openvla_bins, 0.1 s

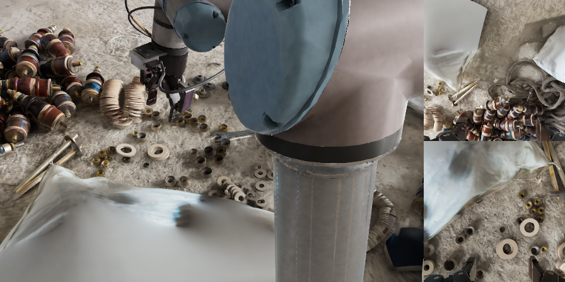R -111 -69 883, -18 74 64, -72 -55 43, 68. L -490 -20 463, -13 34 93, -95 22 -21, 88. Camera 714, 0 -74 -68

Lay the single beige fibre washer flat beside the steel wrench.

115 135 141 122 133 136 187 128 128 128 128 128 128 255
